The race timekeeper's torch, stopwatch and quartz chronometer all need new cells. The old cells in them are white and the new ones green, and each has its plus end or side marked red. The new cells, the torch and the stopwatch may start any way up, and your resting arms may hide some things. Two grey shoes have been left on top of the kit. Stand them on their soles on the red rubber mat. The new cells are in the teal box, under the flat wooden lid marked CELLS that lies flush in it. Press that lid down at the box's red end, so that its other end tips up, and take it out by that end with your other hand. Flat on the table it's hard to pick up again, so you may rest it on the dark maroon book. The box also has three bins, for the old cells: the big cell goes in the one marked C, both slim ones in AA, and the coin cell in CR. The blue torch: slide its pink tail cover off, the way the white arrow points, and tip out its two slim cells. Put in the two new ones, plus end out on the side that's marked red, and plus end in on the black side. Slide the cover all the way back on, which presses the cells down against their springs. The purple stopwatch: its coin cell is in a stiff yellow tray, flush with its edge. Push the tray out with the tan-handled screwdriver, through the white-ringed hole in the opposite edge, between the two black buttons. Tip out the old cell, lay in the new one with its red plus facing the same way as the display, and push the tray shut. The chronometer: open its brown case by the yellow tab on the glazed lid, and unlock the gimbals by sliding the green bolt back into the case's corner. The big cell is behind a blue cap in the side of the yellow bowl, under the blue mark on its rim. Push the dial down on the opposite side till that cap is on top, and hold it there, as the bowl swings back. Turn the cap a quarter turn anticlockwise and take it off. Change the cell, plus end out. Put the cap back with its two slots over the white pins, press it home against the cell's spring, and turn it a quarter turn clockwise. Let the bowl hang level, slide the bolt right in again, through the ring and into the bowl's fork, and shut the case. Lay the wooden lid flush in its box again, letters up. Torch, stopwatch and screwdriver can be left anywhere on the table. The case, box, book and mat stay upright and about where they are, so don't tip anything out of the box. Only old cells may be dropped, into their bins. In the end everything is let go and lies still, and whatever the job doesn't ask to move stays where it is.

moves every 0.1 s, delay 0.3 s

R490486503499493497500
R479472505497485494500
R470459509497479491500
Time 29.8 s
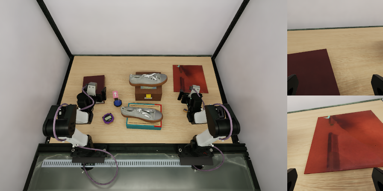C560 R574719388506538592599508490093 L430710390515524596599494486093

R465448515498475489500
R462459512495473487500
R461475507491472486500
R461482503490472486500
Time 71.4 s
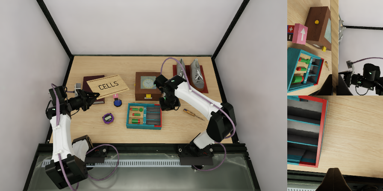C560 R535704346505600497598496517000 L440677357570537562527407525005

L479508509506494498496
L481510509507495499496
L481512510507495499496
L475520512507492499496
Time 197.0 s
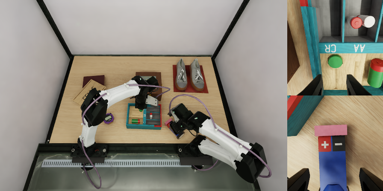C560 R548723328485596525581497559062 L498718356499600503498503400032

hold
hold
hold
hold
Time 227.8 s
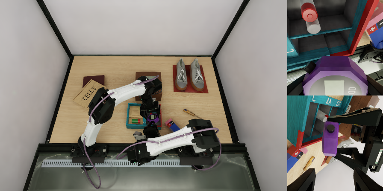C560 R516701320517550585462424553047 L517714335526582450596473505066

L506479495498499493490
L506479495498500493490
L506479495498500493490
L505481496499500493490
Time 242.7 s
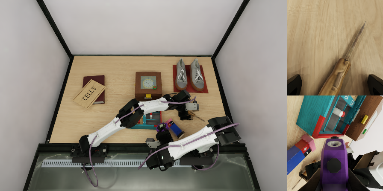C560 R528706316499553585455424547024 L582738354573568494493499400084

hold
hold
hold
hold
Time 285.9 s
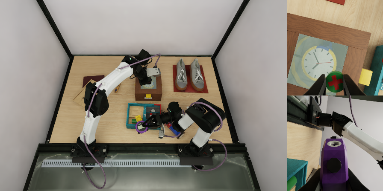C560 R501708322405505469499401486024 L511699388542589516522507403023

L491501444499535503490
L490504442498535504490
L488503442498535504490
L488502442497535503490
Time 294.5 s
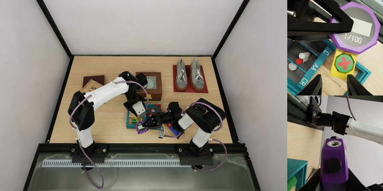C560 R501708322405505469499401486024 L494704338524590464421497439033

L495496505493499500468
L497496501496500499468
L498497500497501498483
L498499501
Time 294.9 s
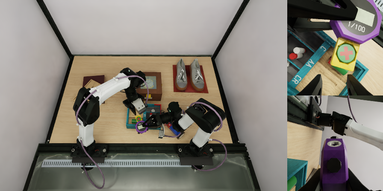C560 R501708322405505469499401486024 L493705341523588457424489436018

L497502501
L497503502
L497502502
L497500502
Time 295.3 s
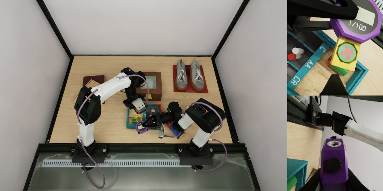C560 R501708322405505469499401486024 L493706341523587456423488437000

L497499501
L497498501
L497499501
L498498500
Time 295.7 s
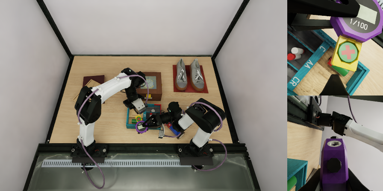C560 R501708322405505469499401486024 L493707341523587456423488437000

L499499498
L500499498
L499499498
L499499498
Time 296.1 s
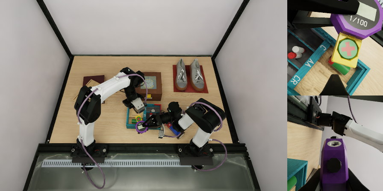C560 R501708322405505469499401486024 L493707342524586456423490437000

L499499498
hold
hold
hold
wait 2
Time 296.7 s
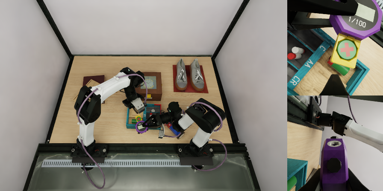C560 R501708322405505469499401486024 L492706341524586455423489437000

hold
L501501497499500501500
L501502495498500502500
R499499503501502500490 L502502489497501501500
R498499507502504500490 L503501485496500501500
R497498510502505500490 L505500479495500501500
R497497512503506500490 L506499476495500500500
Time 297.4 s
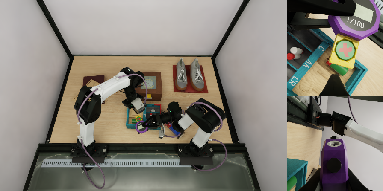C560 R501708322405505469499401486024 L492706341524586454423488438000

R497497510503505501490 L507497478496500500500
R497496510504505501490 L508496478497499499500
R497494510504505502490 L509493480
R497494510504505502490 L508493481499499497500
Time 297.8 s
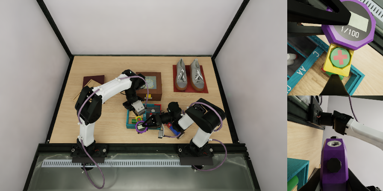C560 R501709322405506470497401487024 L492709336521584450422483439000

R497494510504505502490 L508492482500499497500
R497494510505505502490 L509492482500499497500
R497494510504505502490 L509492482500499497500
R497494508504504502490 L508492483500499497500
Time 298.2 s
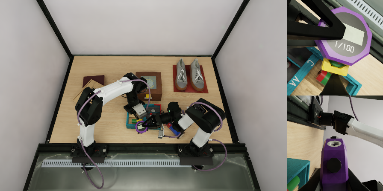C560 R501709322405507471497401487024 L494709332520584449422482440000

R497494507503503502490 L507492485500499497500
R498494507503503502490 L508492484499499497500
R498495508503503502490 L508492485499500497500
R498495508503503502490 L508492485498500497500
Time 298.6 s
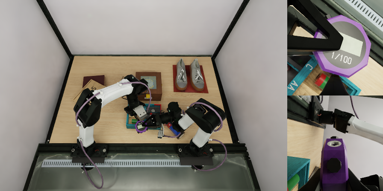C560 R501709323404507472497401486024 L494709330521584451423483438000

R499495504502501502490 L507493492499501497500
R500496501502500502490 L506494497501501496500
R500496498501498501490 L505494501502501496500
R501497496501497501490 L504494504502501496500
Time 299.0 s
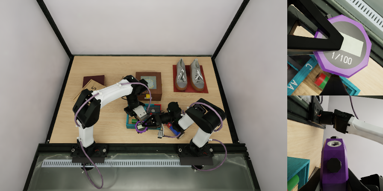C560 R501709323404507471497401486024 L494709330521585451424483437000

R501497495501497501490 L504494506503501497500
R501497495500497501490 L504494506503501497500
R501497495500497501490 L504494508503501497500
R501497495500497501490 L503494510503501497500
R501498495500497501490 L501494513503501497500
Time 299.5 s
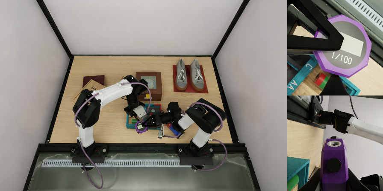C560 R501709323404507471497401486024 L494709330521585451424483438000

R502498494500496501490 L501495512502501497500
R502498493500495501490 L501496511
R502499493499495500490 L502496508
R502499493499496500490 L503496507502501498500
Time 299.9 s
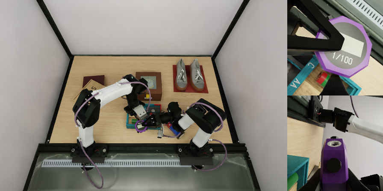C560 R500709323404507473498401485024 L494709332521585452423484438000

R502500494499497500490 L503496507503500498500
R501501496 L503496507503500498500
R501502497 L503497506
R501502498 L502498505
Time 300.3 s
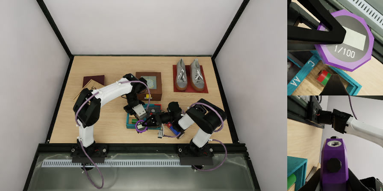C560 R500708322405506471499401484024 L494708332521585451423484438000

R500503499 L501499503
R500503499
R500503500
R501503500
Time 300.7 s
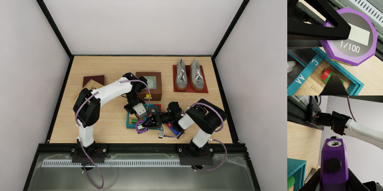C560 R501708322405505469499401484024 L494708333523585453423486438000

R501503501
R500502500
R500502500
R500502500
R501502500
R501502500
R500502500
R500502500
R500502500
R501502500
R501502500
R500502500
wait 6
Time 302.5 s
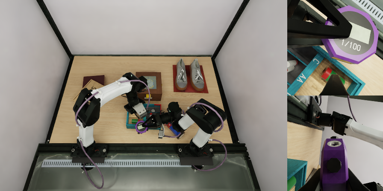C560 R501708322405506470499401485024 L495708334523585453423487438000

L496489509
L491478519
L490474522
R509498503496505497490 L491482514
R517497507491511493490 L492496499495502504500
R524496510487517490490 L494502493495503505500
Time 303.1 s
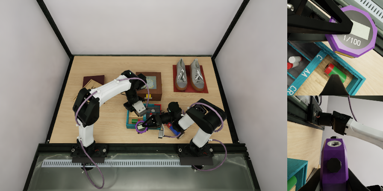C560 R501708322405506470498401485024 L494702340527586457424492436000

R526493513486519489490 L497503494496502504500
R526499513483520487490 L498502496497502503500
R527507512480520485490 L499501496497502502500
R529513511477521484490 L500501497498502502500
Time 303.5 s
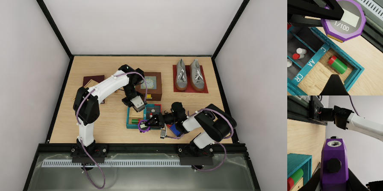C560 R507705325402510484491401493024 L492701341525586455424489436000

R530516510476521484490 L500501497
R530517509475520484490
R529516509476520484490
R528511509477520485490
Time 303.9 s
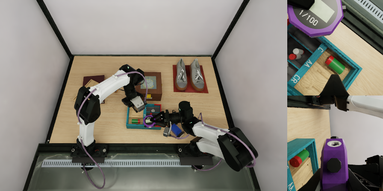C560 R514704328402518501482402508024 L492701340523585453423487437000

R528504511479520486490
R528500511481519487490
R528500510481519487490
R528500508482519487490
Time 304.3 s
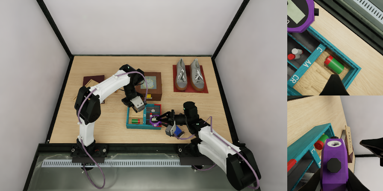C560 R523708331407534516473410533024 L492701340523585453423486438000

R528499508483519488490
R529498508484519488490
R529497509484519488490
R529497509484519488490
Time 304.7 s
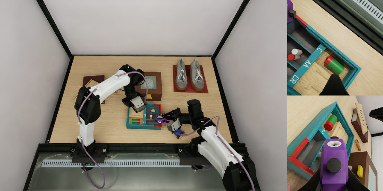C560 R533710334419552528471423557024 L492701340522585453423486438000

R528496509484519489490
R528498510484520489490
R529497510485520489490
R529496511485520488490
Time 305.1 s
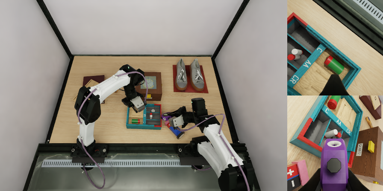C560 R540710337431564533474435572024 L492701340522585453423486438000

R529495511486520488490
R529496511486520488490
R530497511486521488490
R531497511486521488490
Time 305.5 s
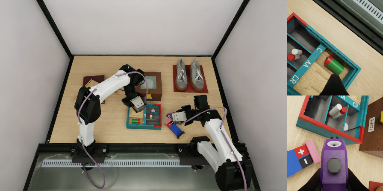C560 R549711340446578533483452586024 L492701340522585453423486438000

R531495512487521488490
R531496512487521488490
R530496512487521488490
R530497511487521487490
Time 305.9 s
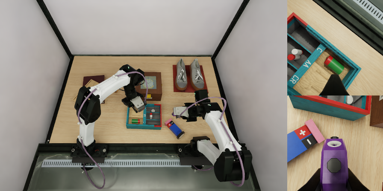C560 R557713342463589528496469595024 L492701340522585453423486438000

R531497511486521487490
R532498511486521487490
R532498511486522487490
R532501510487522487490
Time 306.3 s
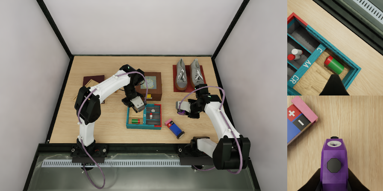C560 R565714346480596519512483598024 L492701340522585453423486438000

R532502509486521486490
R525509506490517489490
R518514504493512492490
R511515502497507495490
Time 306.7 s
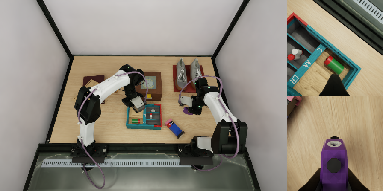C560 R573717350494600507531495595024 L492701340522585453423486438000

R508515502499505497490
R506513500499503498490
R505511500
R503509501
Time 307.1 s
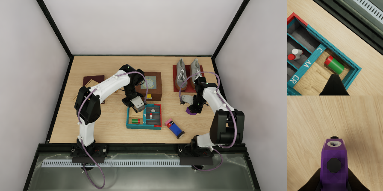C560 R577722351501600500539500592024 L492701340523586453423486438000

R503510500
R502511499
R502511499
R502510500
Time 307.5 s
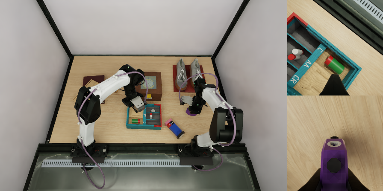C560 R577725351502600500541500591024 L492701340523586453423486438000

R502507500
R502504500
R502502499
R502501498
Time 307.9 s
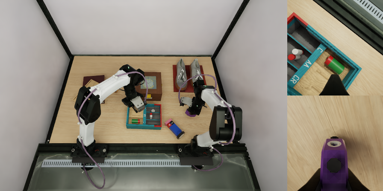C560 R577728351502600500541500591024 L492701340523586453423486438000

R502501497
R502501497
R501500498
hold
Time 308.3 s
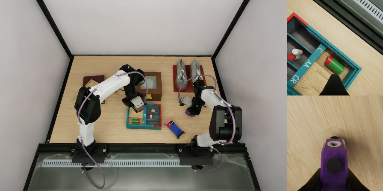C560 R578728351502600500541499591024 L492701340523586453423486438000

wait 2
R500500500500500500524
R500500500500500500525
R500500500500500500523
hold
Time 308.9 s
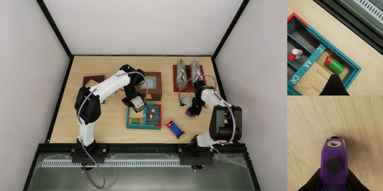C560 R578728351502600500541499591024 L492701340523586453423486438000

hold
hold
hold
R500485500
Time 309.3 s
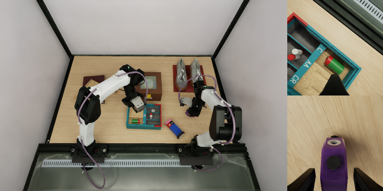C560 R578728350502600499541500591048 L492701340523586453423486438000

R499470500
R499455501
R499457504
R485464503506506503500 L495494505500492501500
R471474500508512506500 L489490510500484502500
R473481500507511506500 L490490510501485502500
R465486504510515508500 L487487514501480502500
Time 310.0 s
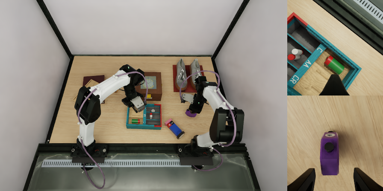C560 R577718352502600503544497590048 L491701340523586453424486437000

R462492507511518510500 L486488516502477503500
R454496508513521511500 L483491518501473504500
R449496511516523513500 L481493520501470505500
R449495516518525514500 L482496522502469505500
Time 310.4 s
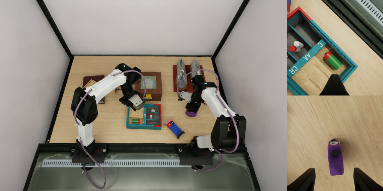C560 R570715353500600509552492585048 L488698342527587458433485427000

R450494519519527515500 L482499523502469505500
R451493521519527514500 L482502523502469505500
R452492523520528514500 L482503524502469505500
R453490524521529514500 L482505525503469505500
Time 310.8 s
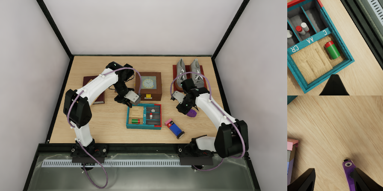C560 R555715353493597522566488574048 L482697346533588467456483412000

R454489525522529514500 L483506526503469504500
R454489525522529514500 L483508526504469504500
R455490526522529514500 L482509527504469504500
R455492526521530514500 L482513528504469504500
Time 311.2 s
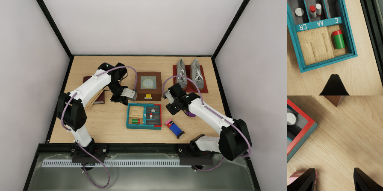C560 R540715356491592537580485558048 L477698351536590477482482403000

R456491525521530515500 L482515529504468504500
R458488525522528515500 L483518529504470504500
R460482526522526515500 L485517528505473503500
R463476526521523515500 L488514527505476503500
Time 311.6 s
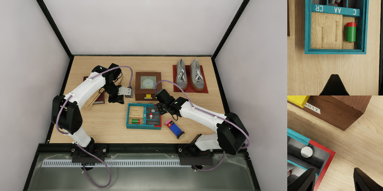C560 R527717359494585552591484537048 L471702355535593487510482402000

R471474524518517513500 L492508523505483501500
R476476521516515512500 L496502519505488500500
R479479517514512510500 L498499515505493500500
R478481515513511509500 L498498512504495500500
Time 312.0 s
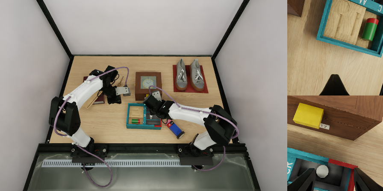C560 R518718362499578563597487518048 L467708359533594495531484406000

R478482514512509508500 L498498511504496499500
R480482513511509508500 L498498510503496499500
R480482513511508508500 L498498509503497499500
R480483512511507508500 L499498506
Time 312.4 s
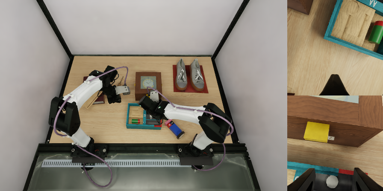C560 R515717364502574567599489509048 L467708360533594498534486407000

R481483511510507507500 L500499503
R484483511509506506500
R487483510508505506500
R490484508507503505500
